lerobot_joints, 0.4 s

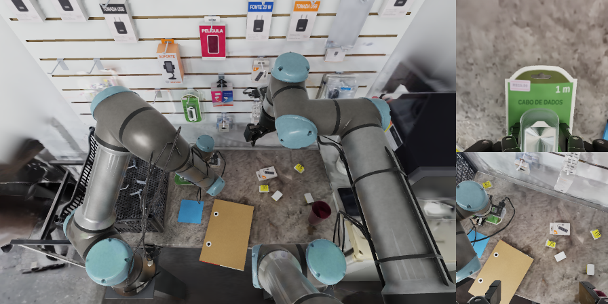R joints 92 -115 112 -94 -88 -196, 340 -151 526, 12 4 -99, 31 -95 0, 88. L joints 48 -51 122 -153 -80 -135, 457 130 56, 1 23 -97, -100 -2 -2, 46. Camera -128 -32 1162, 55 0 -83, 0 -100 0
{"right_j1.pos": 92.0, "right_j2.pos": -114.8, "right_j3.pos": 111.7, "right_j4.pos": -93.7, "right_j5.pos": -88.0, "right_j6.pos": -195.9, "right_grip.pos": 100, "left_j1.pos": 47.7, "left_j2.pos": -50.8, "left_j3.pos": 122.0, "left_j4.pos": -152.5, "left_j5.pos": -79.7, "left_j6.pos": -134.6, "left_grip.pos": 52}

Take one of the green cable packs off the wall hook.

{"right_j1.pos": 92.0, "right_j2.pos": -114.8, "right_j3.pos": 111.7, "right_j4.pos": -93.7, "right_j5.pos": -88.0, "right_j6.pos": -195.9, "right_grip.pos": 100, "left_j1.pos": 47.8, "left_j2.pos": -48.9, "left_j3.pos": 121.6, "left_j4.pos": -154.1, "left_j5.pos": -79.7, "left_j6.pos": -134.6, "left_grip.pos": 6}
